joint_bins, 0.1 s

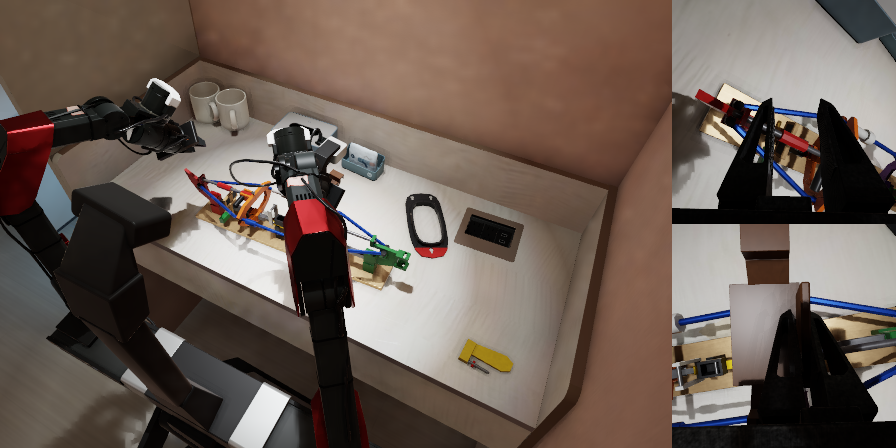R joints 43 125 -123 54 -25 39, 393 -57 180, 68 3 -74, -4 -100 -9, 5. L joints -18 93 -76 33 9 -53, 349 264 200, 70 4 -71, 49 -75 44, 24. Camera -192 -428 854, 57 35 -74, 52 -85 0

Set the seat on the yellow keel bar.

131 130 127 128 127 128 0 128 128 128 128 128 128 60
